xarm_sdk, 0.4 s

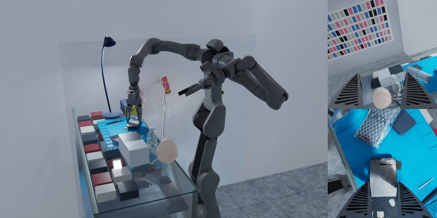R 519 -106 36, 9 19 -98, 90 -44 0, 73. L 353 330 337, 93 -1 -37, -12 -96 -26, 119. Camera 956 1689 793, -32 -88 -34, -94 34 0
right.set_servo_cartesian([518.8, -106.1, 35.9, -179.7, -11.9, 64.0])
right.set_gripper_position(515)
left.set_servo_cartesian([352.7, 330.1, 336.8, -144.9, -62.9, -39.1])
left.set_gripper_position(842)

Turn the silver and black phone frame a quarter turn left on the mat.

right.set_servo_cartesian([513.1, -95.9, 38.9, -180.0, -12.4, 77.8])
right.set_gripper_position(478)
